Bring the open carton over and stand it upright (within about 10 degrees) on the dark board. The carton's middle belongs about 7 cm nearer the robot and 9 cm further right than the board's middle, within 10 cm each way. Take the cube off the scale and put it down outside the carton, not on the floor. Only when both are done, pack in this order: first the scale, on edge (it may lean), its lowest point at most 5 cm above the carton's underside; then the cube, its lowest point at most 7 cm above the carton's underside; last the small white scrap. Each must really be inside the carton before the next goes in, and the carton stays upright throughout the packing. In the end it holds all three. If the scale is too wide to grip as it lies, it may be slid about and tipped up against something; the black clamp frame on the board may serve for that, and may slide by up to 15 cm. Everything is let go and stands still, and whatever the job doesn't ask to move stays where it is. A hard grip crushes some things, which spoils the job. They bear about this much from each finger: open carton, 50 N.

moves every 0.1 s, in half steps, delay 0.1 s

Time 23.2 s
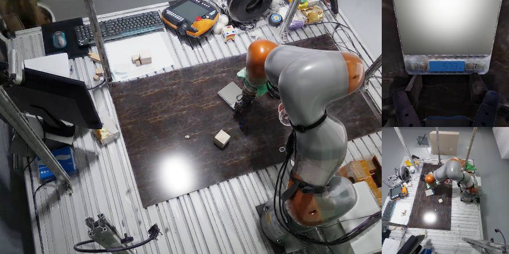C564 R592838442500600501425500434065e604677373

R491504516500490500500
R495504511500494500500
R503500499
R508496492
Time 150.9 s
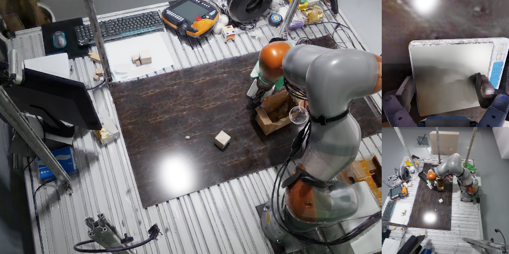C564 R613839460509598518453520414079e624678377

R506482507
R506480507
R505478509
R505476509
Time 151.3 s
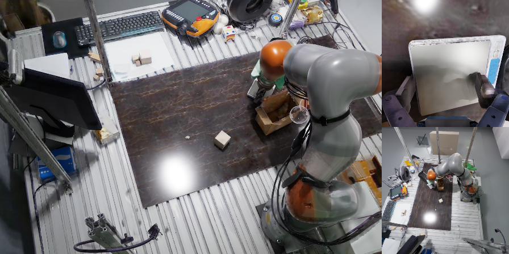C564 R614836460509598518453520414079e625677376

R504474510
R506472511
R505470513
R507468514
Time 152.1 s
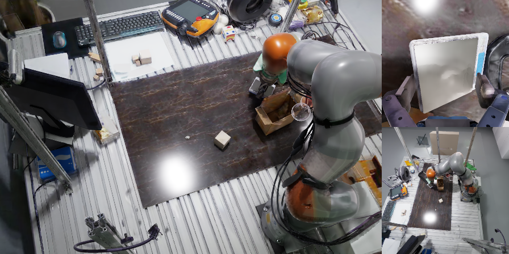C564 R614828461509598518453520414079e626674373

R511470520
R513470521
R513470521
R512470522
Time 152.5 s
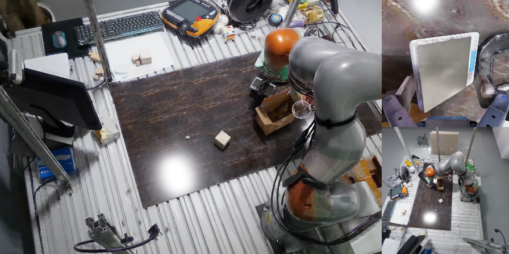C564 R615824463509598518453520414079e627673372

R514472523
R514474523
R516476524
R516476524
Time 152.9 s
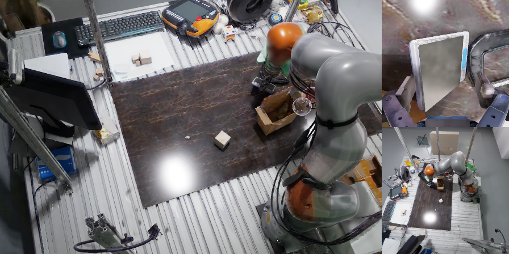C564 R616819466509598518453520414079e628673371

R515478526
R516478524
R516482524
R517484522
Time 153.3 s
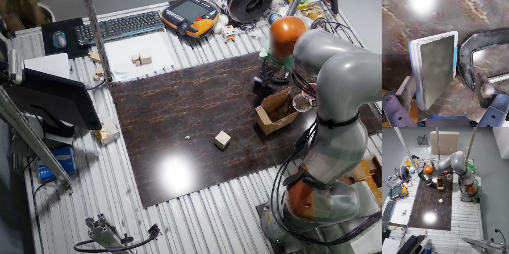C564 R618815470509598519453521414079e629673371

R515488521
R515490521
R515490521
R517492522
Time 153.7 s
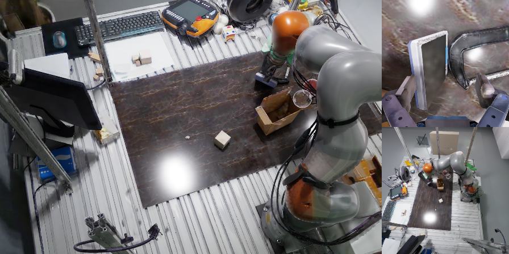C564 R620812473509598519453521414079e630674372

R518494520
R516496520
R511500511
R509500510
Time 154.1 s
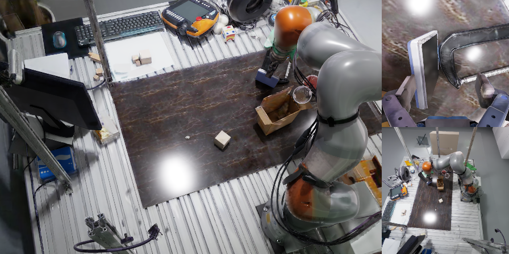C564 R622810478509598519453521414079e630675374

R511500511
R511500511
R511502509
R510502508
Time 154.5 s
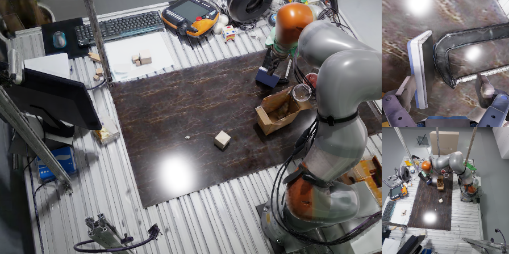C564 R623809480509598519453521414079e631676375

R510502508
R507502505
R507504503
R507504503
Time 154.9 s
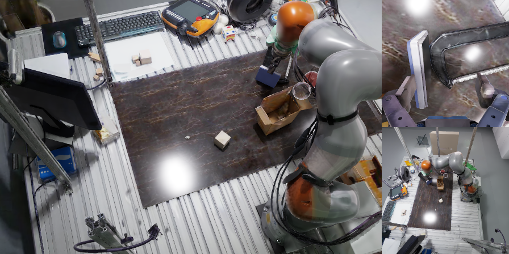C564 R624809482509598519453522414079e631677376

R507504505
R507504503
R506504502
R506504500
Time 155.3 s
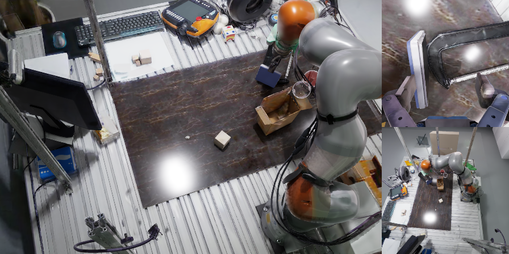C564 R625809483509598520453522415079e632678377

R506504500
R506504500
R506504500
R506504502
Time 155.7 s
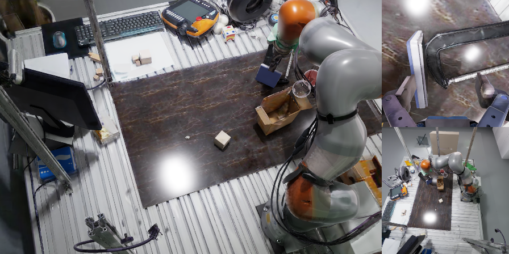C564 R626808484509598520453522414079e632678377

R506504502
R504504500
R505504498
R504504500
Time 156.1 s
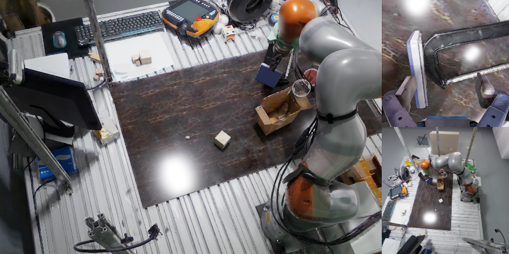C564 R626808485509598520453522415079e632679378

R504504500
R506504500
R506504500
R506504500
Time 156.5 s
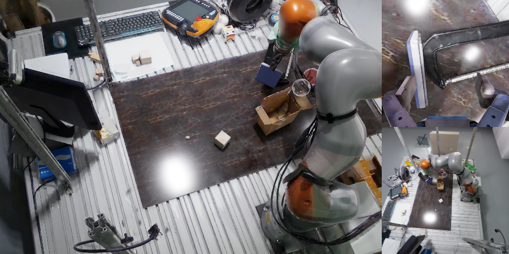C564 R627808486509598520453522415079e632679378

R504504500
R503504497
R502504496
R502504496
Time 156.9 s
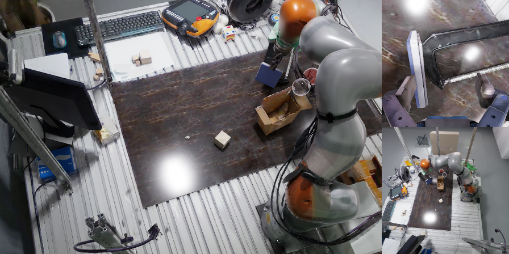C564 R627808486509598519453522415079e632680379

R502504496
R502504496
R502504496
R502504496
R502504496
R502504496
R502504496
R502504496
R502504496
R502498496
R502492496
R499490493496500500500
R496486490492500503500
R487492484489500506500
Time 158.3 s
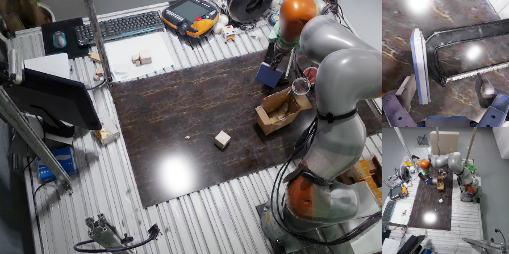C564 R627807485509598517453519414079e632680379

R485498479485500509500
R486502477485500509500
R487504479485502509500
R486506477484502508500
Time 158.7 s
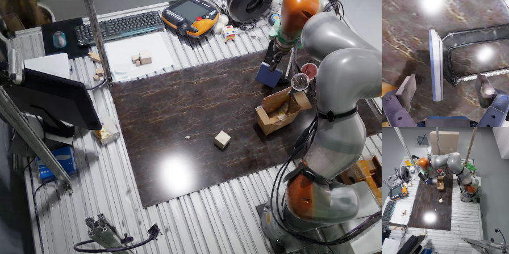C564 R623807480504600507452508412079e634682381

R489506485488500508500
R496516494494500504476
R502524496497502501476
R502518496500502500460
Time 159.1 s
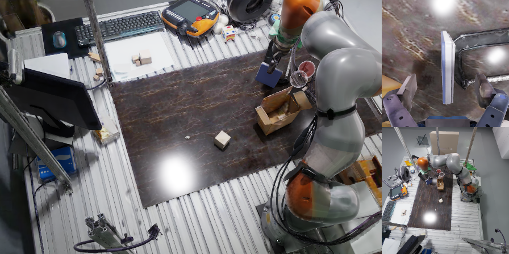C564 R621808478500600500452500412070e635686384

R503508497500500500460
R504500500500500500460
R504498500500500500460
R504498500500500500470
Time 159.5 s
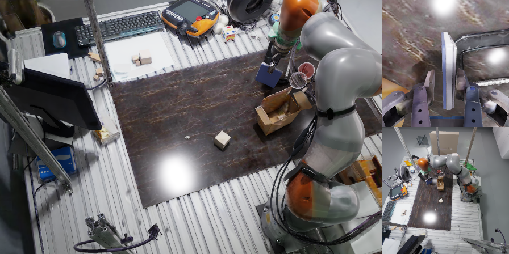C564 R621810477500600500452500412024e635686384

R504498500500502500482
R503498499500500500482
R501498498500500500482
hold
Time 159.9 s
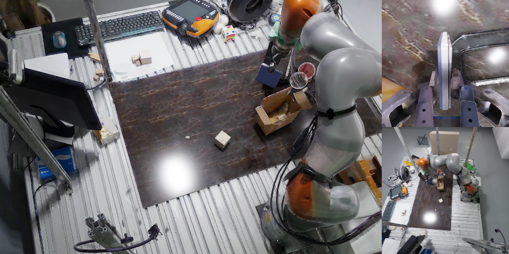C564 R621810477500600500452500412018e636686384

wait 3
R500488500
R500476500
R500468504
R500466506
R498472504
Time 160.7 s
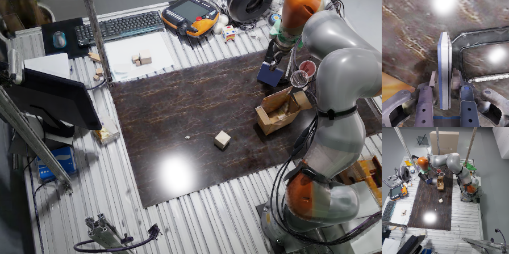C564 R622806477500600500452500412018e636685383

R498474504500486500490
R499474502500472500490
R498472504502466501490
R499472502502466501490
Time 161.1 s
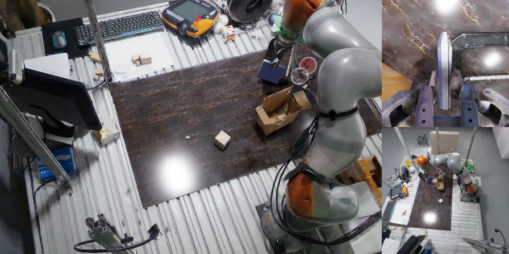C564 R622801477500600500464500407018e636684382

R498472504500468500490
R500474504500468500490
R498476504502466501490
R499476502500466500490
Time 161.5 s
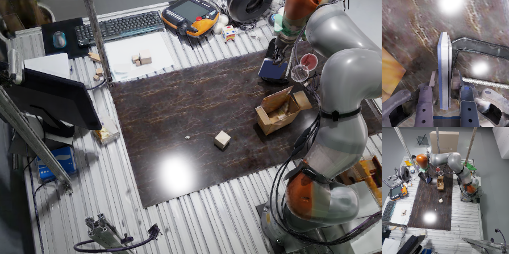C564 R621796477500600500489500401018e637683382

R499472502500468500490
R498474504502466501490
R499474502500466500490
R499472502500468500490
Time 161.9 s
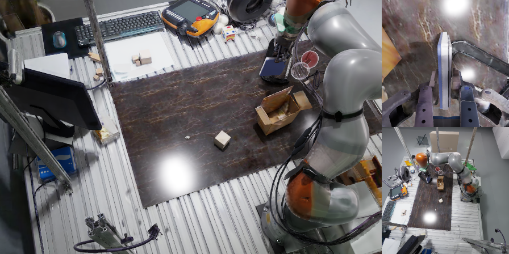C564 R622791477500600500514500401018e639683381

R498484504502482501490
R499496502
hold
hold
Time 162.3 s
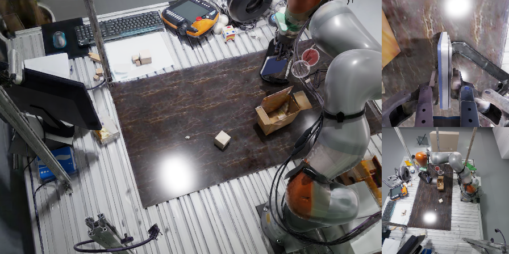C564 R621788477500600500524500403018e639682380

hold
R500494496500498500490e498494495
R501474477501492498490e491474475
R506450450502488496490e479446446
R509426426503486493490e468422415
R517410403503484493490e461410386
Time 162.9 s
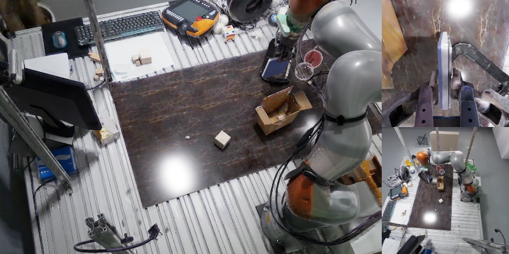C564 R622781468502600500532499405018e636673370

R520402385505486493490e456406360
R527402373506490496490e458412342
R525410363508490501490e460424330
R524424365509494504490e466442328
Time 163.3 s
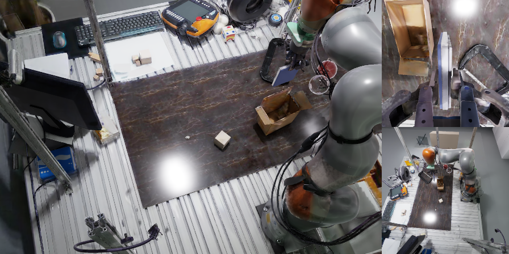C564 R625767447503600502541501409018e630660348

R518438373510498506490e473458337
R510452392511498509490e479474357
R507466416510500508490e486486388
R502480449506500507490e494494430
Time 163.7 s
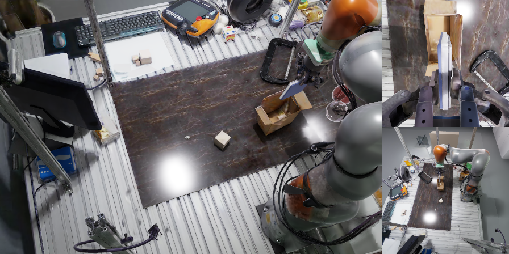C564 R628757424497600507543508410018e625652320

R498490480e497498471
R502498496
hold
hold
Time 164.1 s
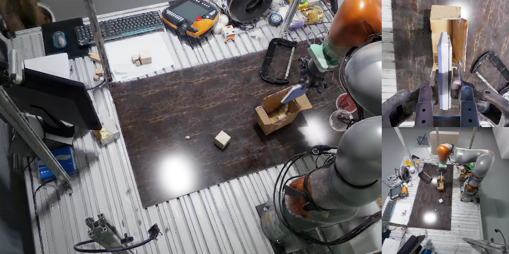C564 R628755419495599509543510410018e624651313

hold
R498514504e500500504
R500554511e500500520
R501606513e504502538
R500650504e505504556
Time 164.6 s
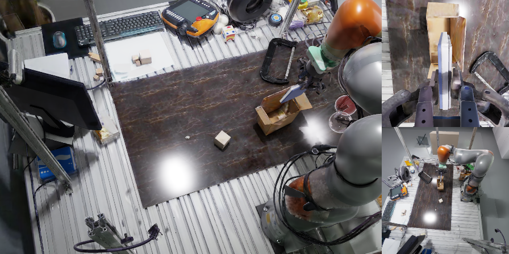C564 R628762422495599511543512411018e624651315

R499672491e505506565
R501674477e506508568
R502658464e506510563
R502626460e504510552
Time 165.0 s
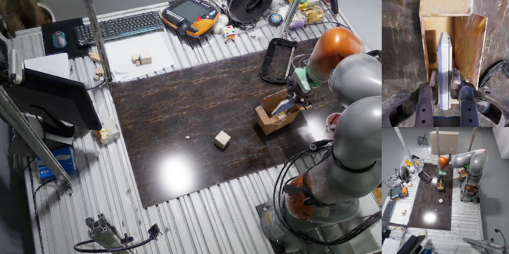C564 R628792422495599512544512411018e625652325

R502580468e503508534
R502536484e502504516
R500510494
hold
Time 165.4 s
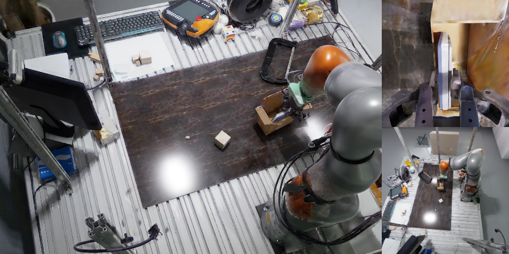C564 R629806417495599509543511411018e626654332

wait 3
R500506500
R500510500
R501514498
R501514498
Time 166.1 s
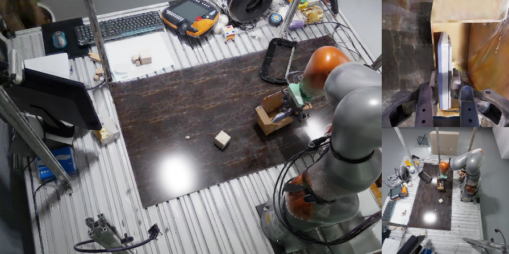C564 R629807418495599510543511410018e626654332

R501510498498502499518
R499506497500502500518
R498502499500500500518
R498500499500498500510
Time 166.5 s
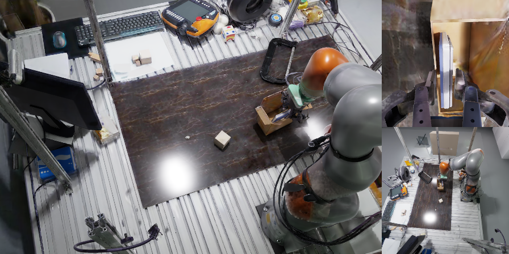C564 R629809417495599510542511410032e626654333

hold
hold
hold
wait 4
R500488500500500500521
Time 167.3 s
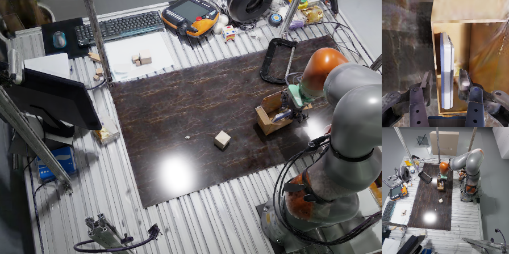C564 R629809417495599510543511410037e626654333

R500476500500500500521
R501468503500500500519
R501478503500502500507
R500478504503502499515
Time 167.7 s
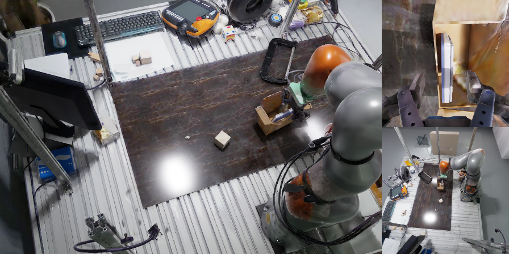C564 R629805417495599509543510410058e626653331

R500474500500500500515
R502468501500500500514
R502478505
R503478503502502501507
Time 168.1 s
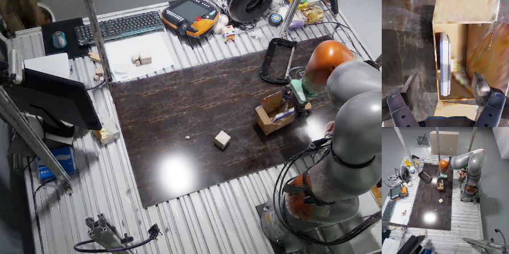C564 R628800417495599509544510411073e625653328

R502474501500502500507
R504468502500502500506
R503476503
R503476503
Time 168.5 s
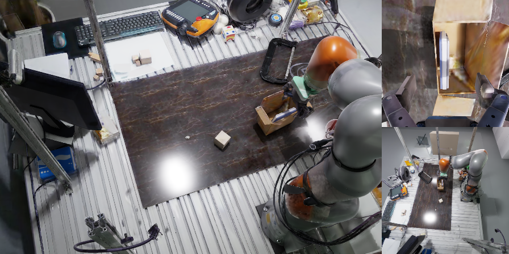C564 R628795417495600509543510410079e625652325

R502472501
R503468503
R503468503
R504468502
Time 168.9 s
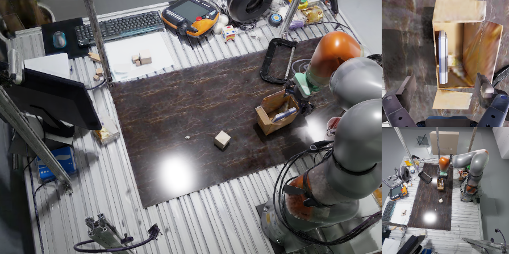C564 R628790417495600508543510410079e625652322

R504468502
R503468503
R503468503
R501468503
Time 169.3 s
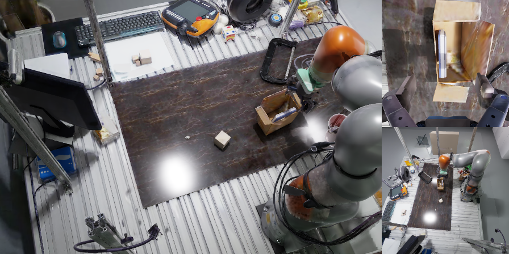C564 R628784417495600508543510410079e625652319

R502468501
R504480502
R503492503
hold
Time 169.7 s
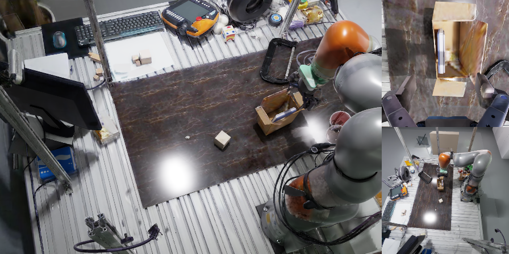C564 R628779417495599509543510410079e624651317

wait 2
R496506500e500500500
R475518503500496500500e498500510
R444538505497490501500e494502526
R414556503495486502500e489504541
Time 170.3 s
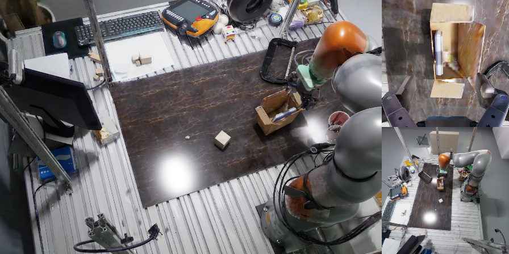C564 R624782418495599509545510411079e623652320

R392572498493482501500e480508552
R377584488494478500500e470510557
R367592477493476497500e458512558
R364596463493476497500e446516558
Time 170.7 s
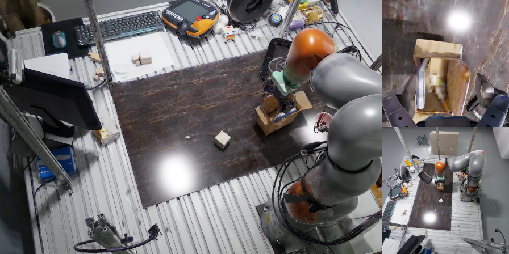C564 R605794419494600506554508417079e620653328

R368596454493474497500e435518553
R381592442492476494500e430520544
R392588438494478493500e427522535
R409578438497480492500e430520523
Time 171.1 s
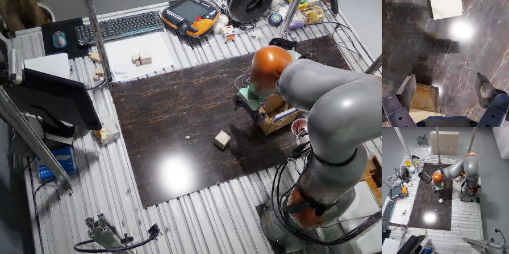C564 R580811411496600502567504426079e608656337

R431566443497482492500e436518512
R449550455498486495500e449516507
R471532471499492497500e468510504
R490514487e487504501
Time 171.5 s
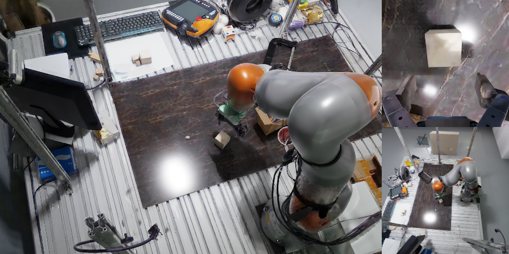C564 R567822402499600500575501433079e598659339

R499504497
hold
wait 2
R494510493
R489516489
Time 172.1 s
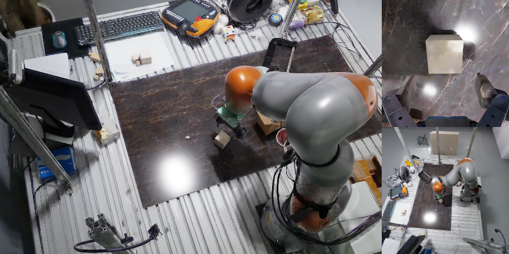C564 R566823401500600500575500434079e596660339

R489520485
R488518486
R490516487
R490516487
